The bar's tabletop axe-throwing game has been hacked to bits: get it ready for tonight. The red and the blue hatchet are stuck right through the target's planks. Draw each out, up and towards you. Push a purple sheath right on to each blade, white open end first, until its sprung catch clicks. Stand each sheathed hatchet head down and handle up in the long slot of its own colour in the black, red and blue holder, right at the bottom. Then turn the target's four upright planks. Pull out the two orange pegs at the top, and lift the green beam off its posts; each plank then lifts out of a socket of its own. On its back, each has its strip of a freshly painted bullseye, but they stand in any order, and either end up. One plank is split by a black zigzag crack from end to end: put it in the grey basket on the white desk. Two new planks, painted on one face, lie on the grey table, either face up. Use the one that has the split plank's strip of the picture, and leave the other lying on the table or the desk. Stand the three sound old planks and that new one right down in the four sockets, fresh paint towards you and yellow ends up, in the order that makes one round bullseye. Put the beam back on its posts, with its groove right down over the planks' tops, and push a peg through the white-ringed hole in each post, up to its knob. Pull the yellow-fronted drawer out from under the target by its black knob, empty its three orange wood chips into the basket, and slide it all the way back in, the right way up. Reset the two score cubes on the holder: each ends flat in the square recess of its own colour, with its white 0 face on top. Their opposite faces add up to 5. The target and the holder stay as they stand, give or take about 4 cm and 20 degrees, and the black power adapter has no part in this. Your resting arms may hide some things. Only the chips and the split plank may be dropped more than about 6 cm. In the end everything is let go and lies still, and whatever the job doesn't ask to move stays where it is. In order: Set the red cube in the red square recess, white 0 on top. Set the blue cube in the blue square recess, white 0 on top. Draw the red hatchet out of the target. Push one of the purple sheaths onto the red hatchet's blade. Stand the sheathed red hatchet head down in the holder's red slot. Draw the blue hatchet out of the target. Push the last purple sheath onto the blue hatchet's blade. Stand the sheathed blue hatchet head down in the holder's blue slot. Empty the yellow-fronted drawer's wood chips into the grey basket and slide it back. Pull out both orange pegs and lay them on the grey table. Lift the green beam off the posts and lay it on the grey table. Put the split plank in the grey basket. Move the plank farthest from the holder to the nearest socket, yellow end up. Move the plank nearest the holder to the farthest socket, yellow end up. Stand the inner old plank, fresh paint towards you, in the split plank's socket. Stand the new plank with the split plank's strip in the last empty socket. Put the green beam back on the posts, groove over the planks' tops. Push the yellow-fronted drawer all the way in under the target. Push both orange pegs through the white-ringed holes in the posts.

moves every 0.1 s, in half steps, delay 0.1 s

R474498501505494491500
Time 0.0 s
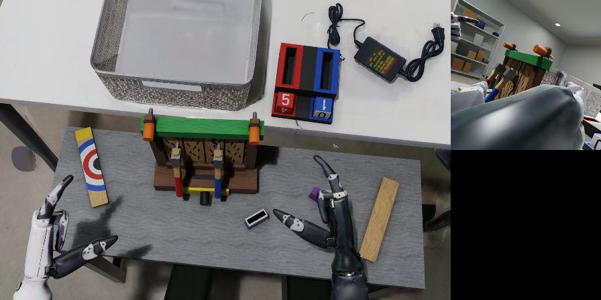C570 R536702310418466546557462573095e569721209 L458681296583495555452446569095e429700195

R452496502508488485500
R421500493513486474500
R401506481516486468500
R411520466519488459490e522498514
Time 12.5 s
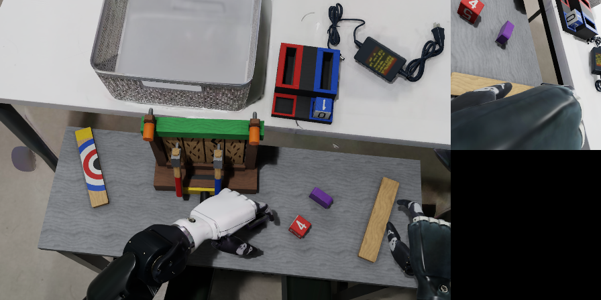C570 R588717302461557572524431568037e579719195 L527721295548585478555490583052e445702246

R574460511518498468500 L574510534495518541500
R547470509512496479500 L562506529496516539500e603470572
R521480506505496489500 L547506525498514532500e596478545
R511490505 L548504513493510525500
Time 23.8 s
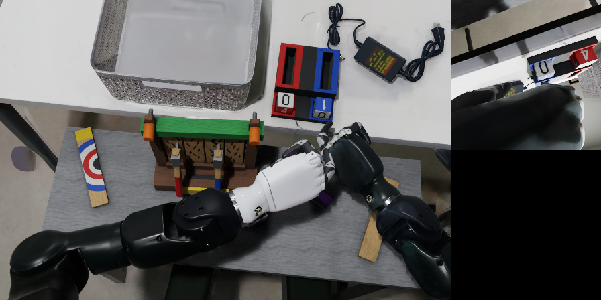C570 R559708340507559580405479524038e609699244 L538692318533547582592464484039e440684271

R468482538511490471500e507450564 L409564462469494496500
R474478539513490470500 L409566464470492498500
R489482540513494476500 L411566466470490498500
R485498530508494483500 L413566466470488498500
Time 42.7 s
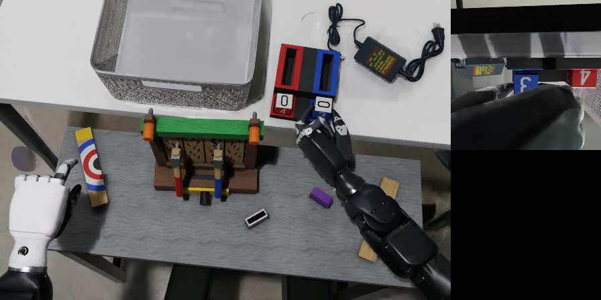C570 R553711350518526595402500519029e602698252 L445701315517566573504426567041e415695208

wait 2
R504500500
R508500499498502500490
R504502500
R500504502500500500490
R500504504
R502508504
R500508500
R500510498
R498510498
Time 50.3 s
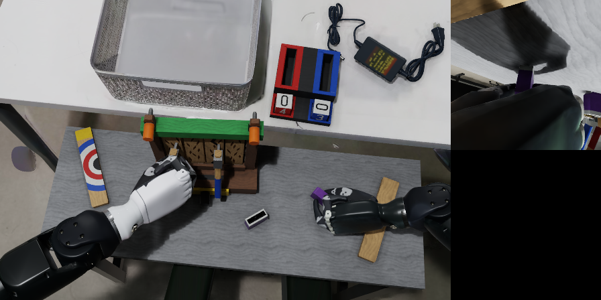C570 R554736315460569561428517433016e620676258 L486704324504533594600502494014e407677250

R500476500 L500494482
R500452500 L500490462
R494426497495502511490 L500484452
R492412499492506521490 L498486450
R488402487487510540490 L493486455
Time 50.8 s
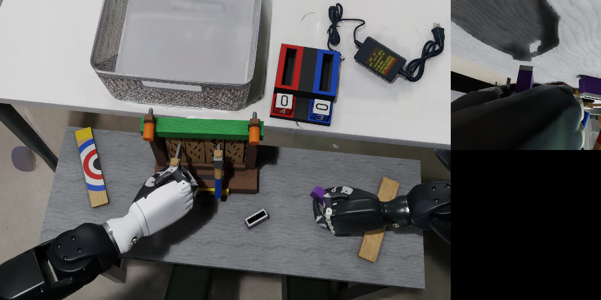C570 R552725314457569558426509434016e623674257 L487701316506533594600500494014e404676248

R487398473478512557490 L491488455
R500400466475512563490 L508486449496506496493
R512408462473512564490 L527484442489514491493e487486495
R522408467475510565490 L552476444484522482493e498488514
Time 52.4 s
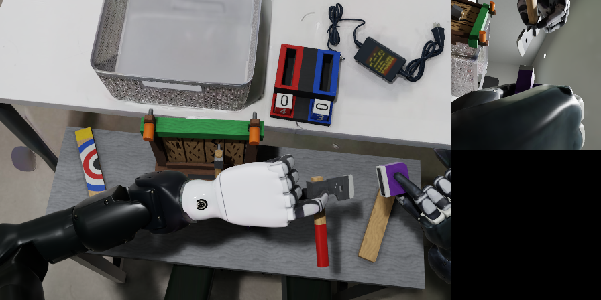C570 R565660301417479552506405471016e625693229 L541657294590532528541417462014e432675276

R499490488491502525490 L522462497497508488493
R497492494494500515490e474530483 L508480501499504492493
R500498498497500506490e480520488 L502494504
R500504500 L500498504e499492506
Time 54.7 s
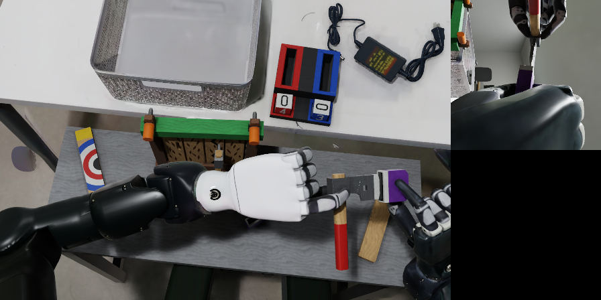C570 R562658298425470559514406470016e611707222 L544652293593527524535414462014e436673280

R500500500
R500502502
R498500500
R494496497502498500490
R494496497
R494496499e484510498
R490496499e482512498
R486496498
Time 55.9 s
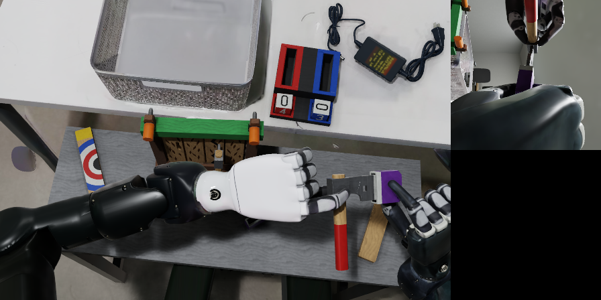C570 R559657297424470558514406470016e608709222 L544652293593527524535414462014e436673280

R482496498
R486498498
R486498498
R484496498
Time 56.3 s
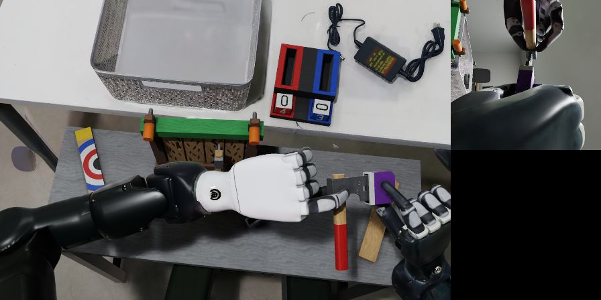C570 R556656297425470558514406470016e607709222 L544652293593527524535414462014e436673280

R482496498
R486498500
R488498499
R488498497
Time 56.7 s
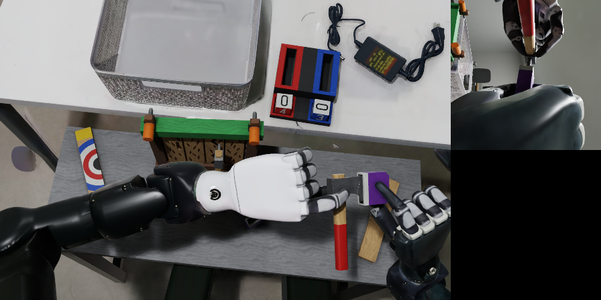C570 R554656297425470559515406470016e605710223 L544652293593527524535414462014e436673280

R486498498
R486498498
R484498498
R481496496
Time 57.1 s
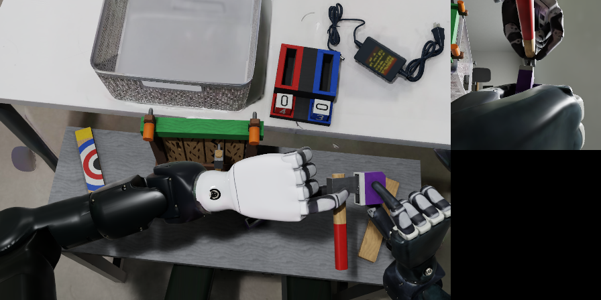C570 R553655297426470559514406470016e604711223 L544652293593527524535414462014e436672280

R490500497
R500500500500500500490
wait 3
R496500500500500500523 L498500500
R496500500500500500523 L496498500
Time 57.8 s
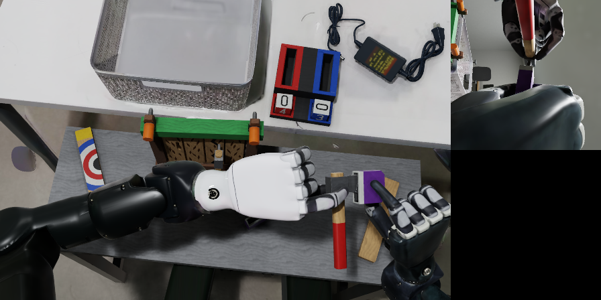C570 R553655297426470560515406470016e604711223 L544652293593527524535414462014e436672280

R496500500500500500511 L498500500
R500500502500500500505
R516506486 Le493482509
R533510472 Le493478511
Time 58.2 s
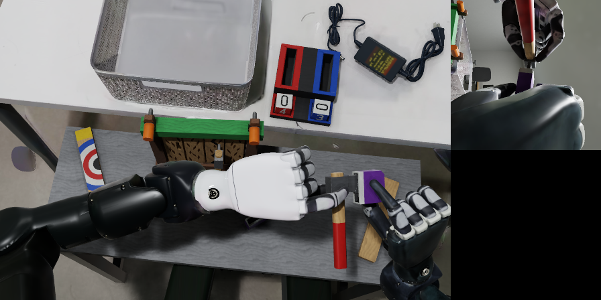C570 R553655296425470559515406470026e605710221 L544652293593527525535414463014e436672280

R521520459502494486500
R503532453501488472500
R475538455503482453507 L495512505499500508493
R456540455503476443507 L491528509498502516493
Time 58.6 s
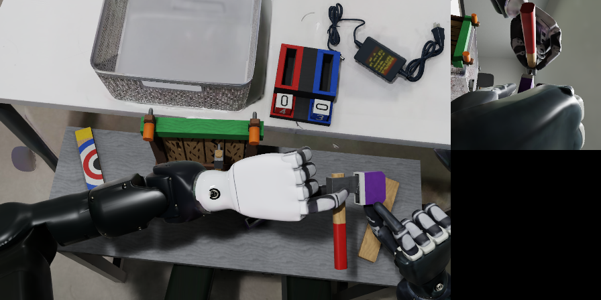C570 R552660287417481552502405469028e613706218 L544652293593528524536415462014e435669281

R461536460504478445505 L487538512501502524493
R471528463506480451500 L484544514501502528493
R478518480506488467500e556444528 L483536510501502524493e480448518
R480510498504496481500e536456534 L487530510500502518493e484448518
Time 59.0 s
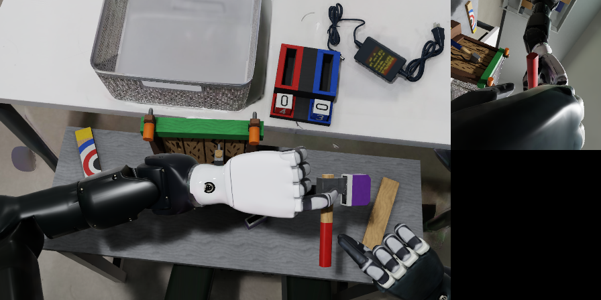C570 R544667280408508539478408467030e623699219 L541660295588543522548421462014e432664283

R491500505505500491500 L493518507501502512493
R500494504 L496504504
R502496502
hold
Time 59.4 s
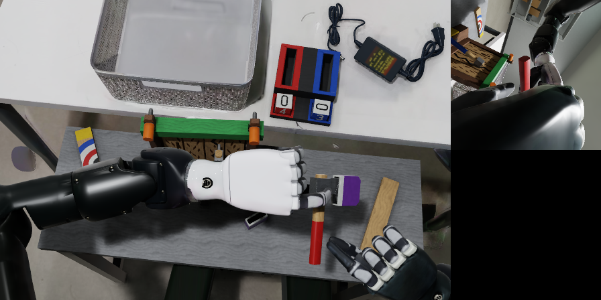C570 R542668280408511539474410465030e626695222 L540662296585547522552424461014e430659285

hold
hold
hold
hold
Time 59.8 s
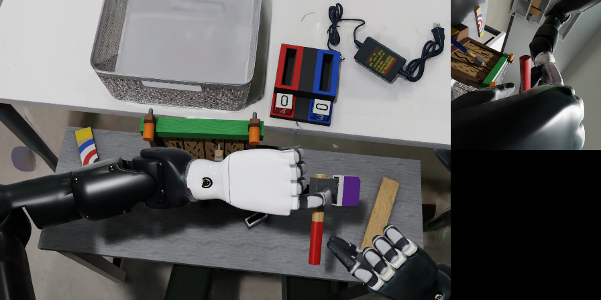C570 R543667280409511539474410465030e626695222 L540662296585547522552424461014e430659285

hold
hold
R489502505
R481504510
R477502511
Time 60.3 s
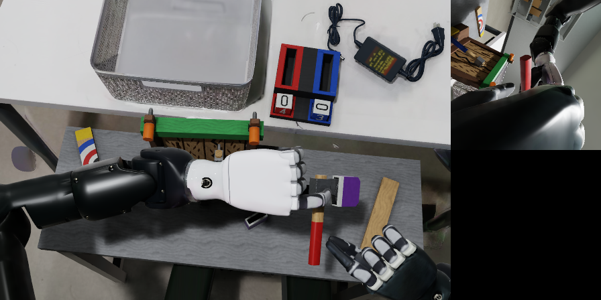C570 R541668281409512539474410464030e626695223 L540662296585547521552424461014e430659285

R479500511498502500500e497498523
R487500508e502492520
R489498507
R489498507
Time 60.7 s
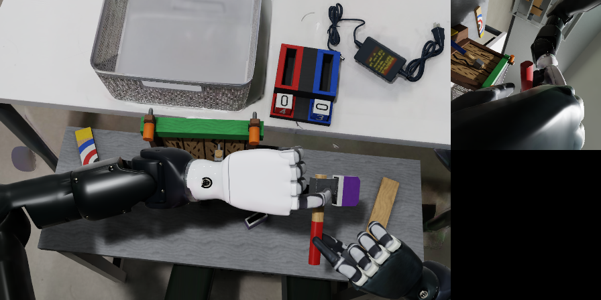C570 R538668282409512540473410465030e624695226 L540662296585547522552424461014e430659285

R487500508
R492498503
R496496500
hold
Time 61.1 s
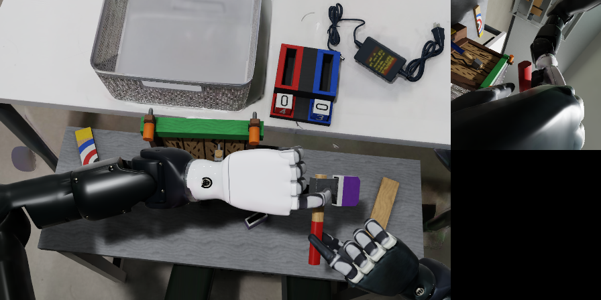C570 R537668283409512540473410465030e624695227 L540662296585547522552424461014e430659285

hold
R500500500500500500466
R500500502500500500466e505494505
R500498500500500500491
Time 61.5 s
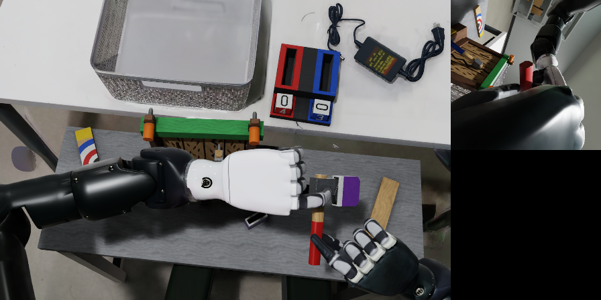C570 R537668283409512540473410465014e624695227 L540662296585547522552424461014e430659285

R500498500502500500491
R500500498502500500491
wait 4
L500498498500500498525
L502496496500500498525
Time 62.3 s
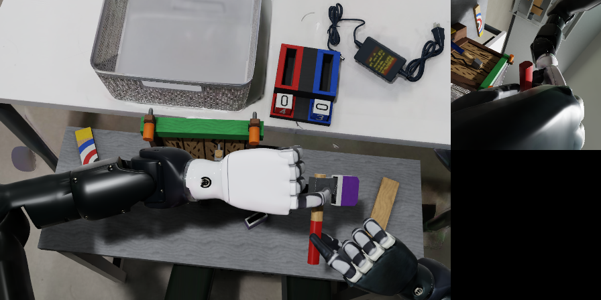C570 R536668283409512540473410465014e624695228 L540662296585547522552424461014e430659285

L502498498500500500512
hold
L481490494
L460480489
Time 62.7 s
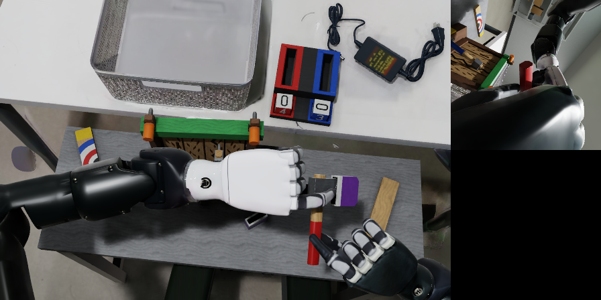C570 R536668283409512540473410465014e624695228 L539661295586546521551423461026e428658284

R503496526489500509491 L443492511500486500500e443474478
R506494552478500517491 L433510532502474502500e438486467
R514498585467504524491 L419532550500458504500
R521500606459508529491 L407542563500446502500
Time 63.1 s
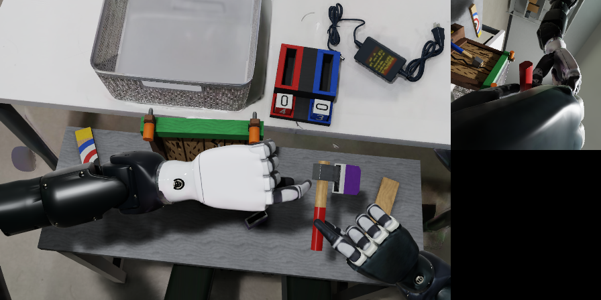C570 R539667292409508540483404478014e622696231 L528660301582546536556424468026e419656279

R526508622453508530491 L392550561496442502500
R529512624449508532491 L383552552492444501500
R525506624450506536491 L378550541492446501500e440546402
R520500620450506540491 L377548533490446501500e450552397
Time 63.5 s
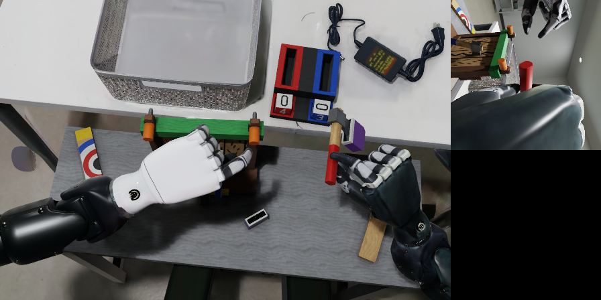C570 R547671317411502545506402517014e616697239 L507667313562546564564424493026e407661265

R506490616451504544491 L385544520488450497500
R495484613451502546491 L396538508488458497500
R479484613453502546491 L411532500490466497500e476532418
R469486612453504544491 L421528497492470497500e484540419
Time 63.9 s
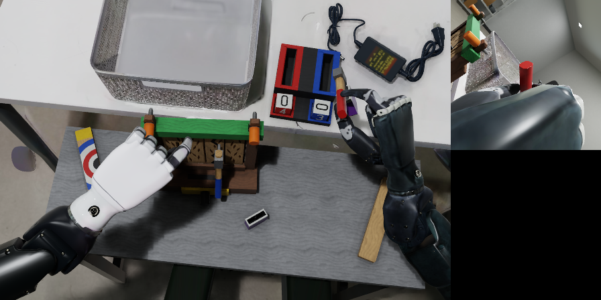C570 R551671340414492551536421550014e605698249 L487672317541549577561422517026e400667249

R457494610451508542491 L423530493489470493500
R446498609448510538491 L424530491487470493500
R442502589455510529491 L416534492485468490500e498536416
R444498571464508522491 L408538491484466484500e507548407
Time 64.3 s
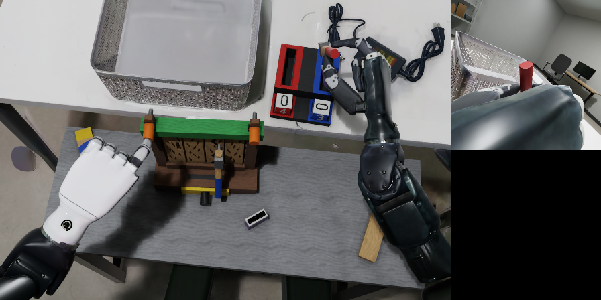C570 R547675362423494564559456567014e592694262 L472676318528552581551421534026e398674236

R455498550474506515491 L409564497476464469500
R464498538479506509491 L412588502471462455500
R486492538482510500491e532396567 L418598502473464461500e549568422
R514474547486516498491 L427600495474468469500e554564429
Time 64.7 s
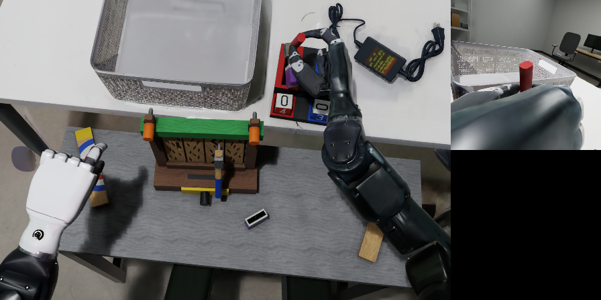C570 R538682368426502567565478572014e587684273 L455689319522559577521420556026e402682222

R507472541488516499491 L442580485478476480500
R492484533484514500491 L451554480485482494500
R485490528484512500491e474426539 L466528482492488499500e524520461
R487484528486512500491 L476518487494492501500e530526466
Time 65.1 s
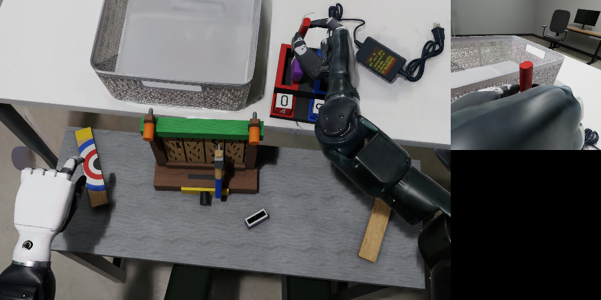C570 R540684375435513575574488567014e586670281 L445699317517565574506425566026e408689213

R491482525488512499491 L491512491
R488490520486512500491 L497508494
R488498516486512500491 L500504496e527520487
R490498515488512499491 L500504498e532524484
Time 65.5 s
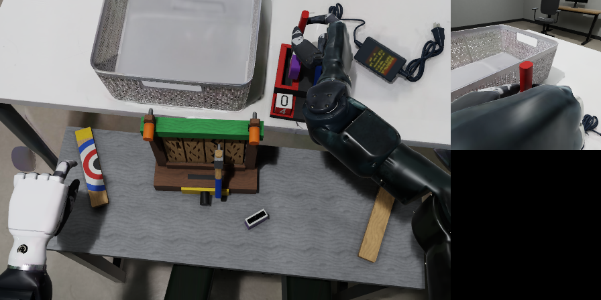C570 R540685378442522579580496560014e581661285 L444700316517566573505425566026e412692210

R487502510494506501491 L500506496
R485508506 L498506496
R488510501e488490503 L498504498e521514491
R490508499e494488503 Le523516491
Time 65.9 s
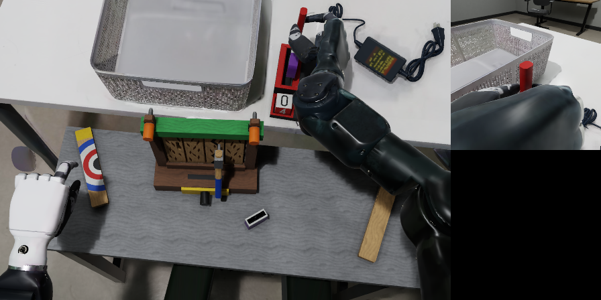C570 R540688379445525580582498557014e577657287 L444700316517566573505426567026e415694208

R492494501
R494488503
R496494500
R496498500
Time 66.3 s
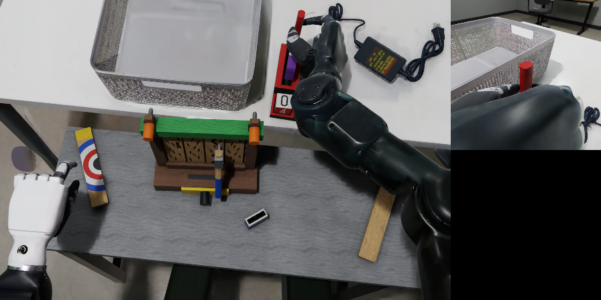C570 R539688380445525580582498557014e577656287 L444700316517566573504426567026e417695208

hold
hold
hold
hold
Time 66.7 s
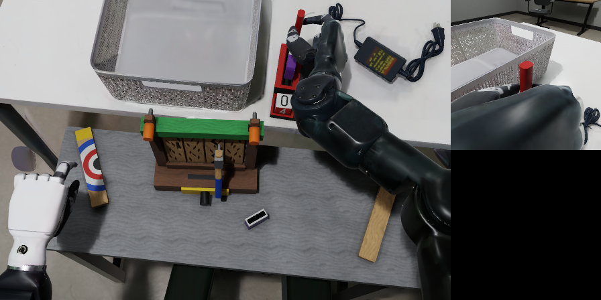C570 R539687380445524580582498557014e576656287 L444700316517566573504426567026e417696208

R498506502496500500491
R498512502494500499491
R498510502
R496510498e495484505
R498510498e495480505
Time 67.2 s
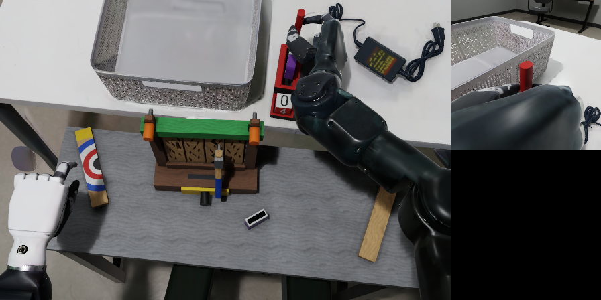C570 R539690380445527579582500557014e575655288 L444700316517566573504426567026e417696208

R500498502
R498494504
R500504502
R500512500
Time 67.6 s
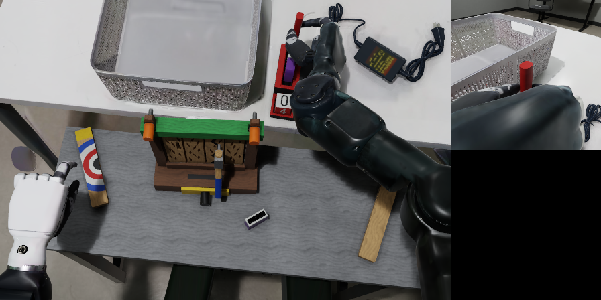C570 R539690380445527579582499557014e575654288 L444700316517566573504426567026e417696208

R498518498e490490503
R498522496e490490503
R498510500
R498506502
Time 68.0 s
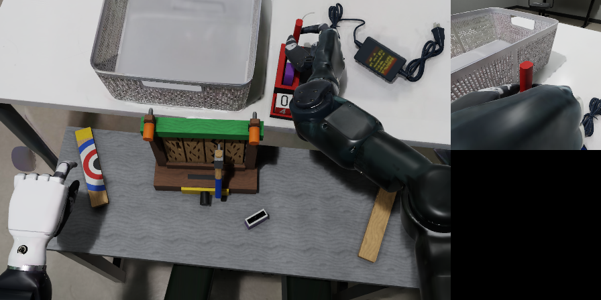C570 R539693380445527579582499557014e574653288 L444700316517566573504426567026e417696208

R500516500
R498518498
R498520498e490498501
R500524496e488498501
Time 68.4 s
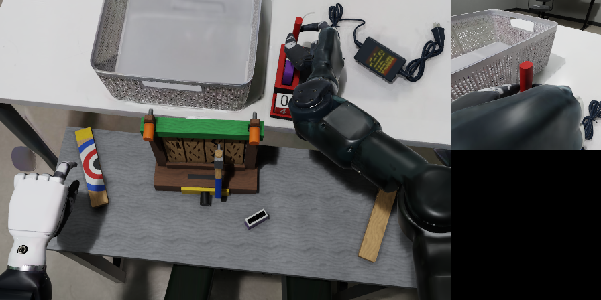C570 R539696380445526579582499557014e573653288 L444700316517566573504426567027e417696208

R498516498
R498508502
R498512500
R498516498
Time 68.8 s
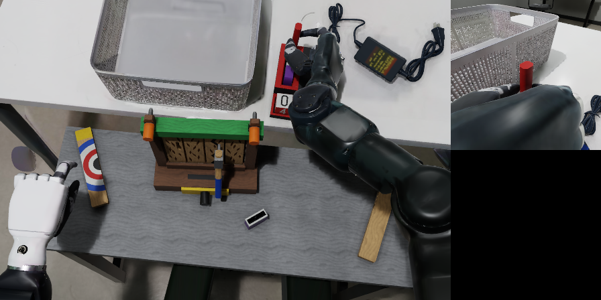C570 R539697380445526579582498557014e571654288 L444700316517566573504426567027e417696208

R498514498
R500512498
R500508498
R500506498
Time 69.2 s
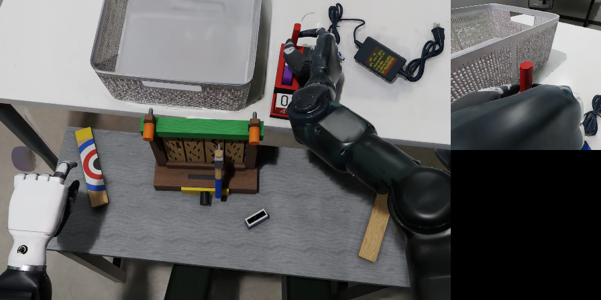C570 R539698380445526579582499557014e571654288 L444700316517566573504426567027e417696208

R502506498
R500506498
R500504498
hold
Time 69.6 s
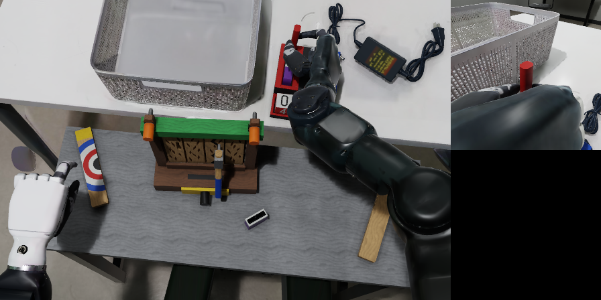C570 R539699380445526579582499557014e571655288 L444700316517566573504426567027e417696208

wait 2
R500498500500500500524 L523502503503506510500
R498496500500500500524 L541502507507514521500
R498496500500500500511 L569498506512522535500
L583490506520526546500e519514524
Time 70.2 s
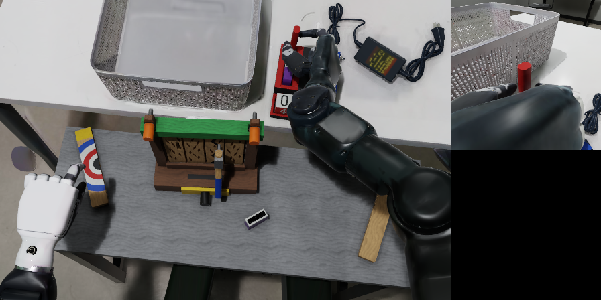C570 R539699380445526579582499557025e571655288 L450703316510566574521426564027e418696209

R513494488 L591488501524530552500e521516524
R523488477 L589486500524528552500
R530490464496496504500 L588486496524528552500
R533490458495492509500e576462495 L590482495526528553500
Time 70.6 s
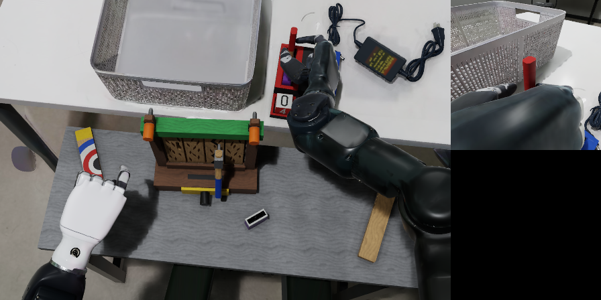C570 R539699375442527577580501560025e577653288 L467701315501555583560433544027e420698214

R522488449492478515500e587458490 L592486495525528556500
R512480446492468517500 L596486495525528556500
R515464438496460519500 L592486495522526548500
R522456427500454520500 L584490496521524542500
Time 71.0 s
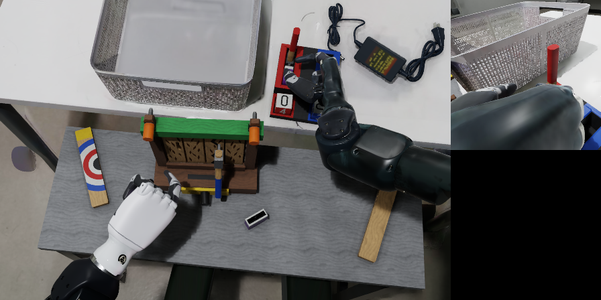C570 R536698362423523559563513577025e593647285 L484701314496540591589459522027e420698222

R537458405506446513505 L568494500520520536500
R549464389509442505505 L557498501516518532500
R549498382507442495505 L551500504516516530500
R541526382509442487500e582508444 L549498504517516528500
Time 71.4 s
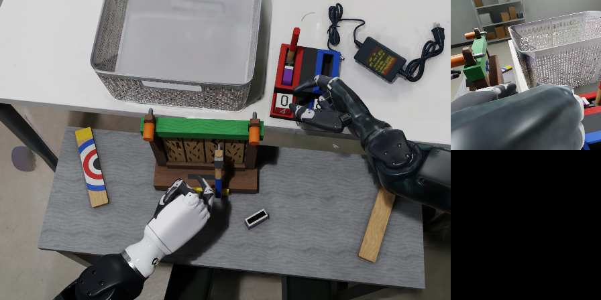C570 R538692340403517519521510597027e611643277 L494701313499528596598482506027e421697231

R513560392506444483500e548534462 L545500505515514524500e495480561
R494588398502448484500 L541502507515512522500e492474565
R469604405502448484505 L532498516514512520500
R450598413504446483505 L525498521512510515500
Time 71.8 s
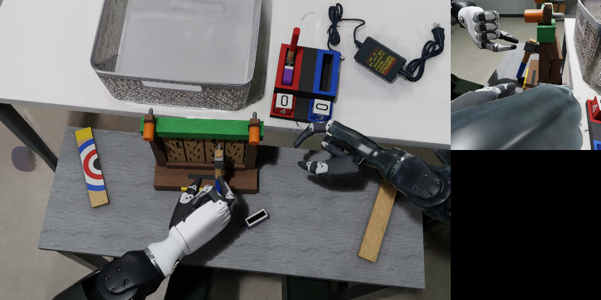C570 R538706319407530481481504598028e617648273 L502703314503519598600497498027e422695240

R435588425508450485500e458566517 L514496514507506507500
R430578436513454486500e455570513 L509496505e490478531
R448576456511472487500 L506496499e485476530
R466576472508484485500 L502494502
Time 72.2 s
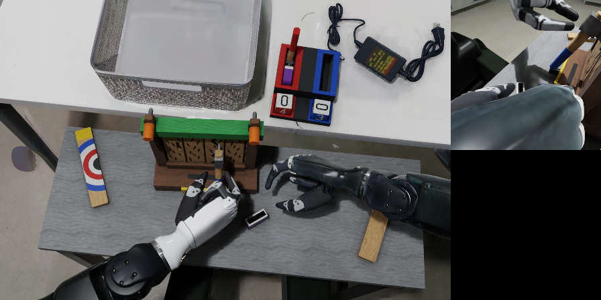C570 R527721307421543457452499587029e610657275 L504703316504516599600501496027e422693245

R481556490507496489500 L500496504
R490544499503504494500
R496526498e497526492 Le494488515
R500514498e503518492 Le494488515
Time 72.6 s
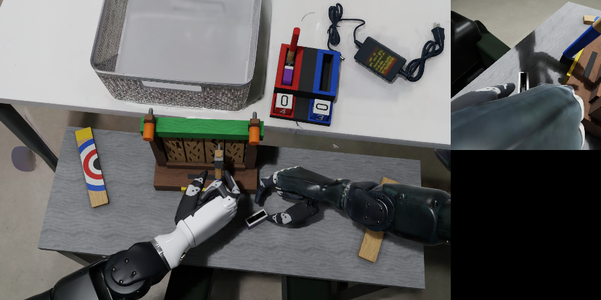C570 R525729306424549458451498587029e606662276 L504703316504516599600501495027e421691247

R500506498
R504504498
hold
hold
